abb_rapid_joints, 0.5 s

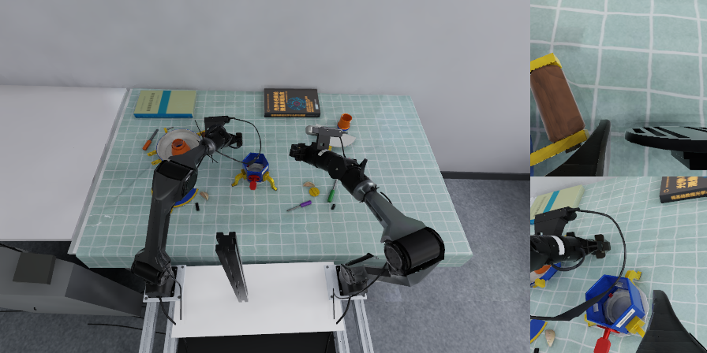R joints 20 76 -51 30 16 -7, 356 -134 245, 72 41 -56, 22 -90 -37, 34. L joints -25 131 -100 30 34 -48, 546 140 42, 57 5 -82, 8 -100 -1, 96. Camera -194 -8 968, 52 -2 -85, -1 -100 2
T_ROB_R: MoveAbsJ [19.7,76.0,-51.4,29.9,16.0,-6.7], vmax, fine, tool0;
T_ROB_R: g_MoveTo 34.3;
T_ROB_L: MoveAbsJ [-24.7,131.4,-100.3,29.5,34.2,-47.8], vmax, fine, tool0;
T_ROB_L: g_MoveTo 95.9;

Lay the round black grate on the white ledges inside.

T_ROB_R: g_MoveTo 35.0;
T_ROB_L: MoveAbsJ [-24.6,131.4,-100.3,29.1,33.5,-47.7], vmax, fine, tool0;
T_ROB_L: g_MoveTo 91.0;
